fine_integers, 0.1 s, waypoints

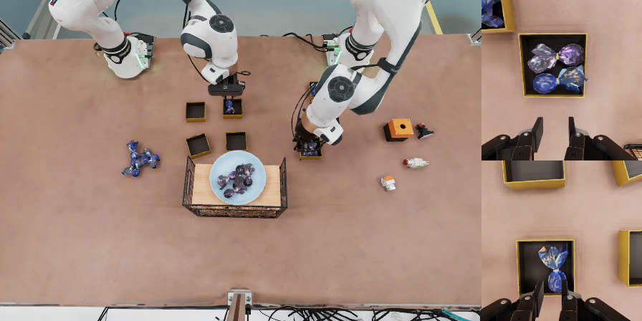R 224 -36 77, 3 -1 -100, 1 -100 1, 25. L 436 230 70, 0 -12 -99, 100 1 0, 34. Camera 825 29 934, -35 -2 -94, 0 100 -2
22381,-3618,7725,31321,102,466,2451,43603,22964,6987,21517,21635,-1305,3401

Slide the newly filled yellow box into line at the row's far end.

22383,-3633,7748,31373,255,479,2411,43061,23419,4166,21522,21604,-1291,3376
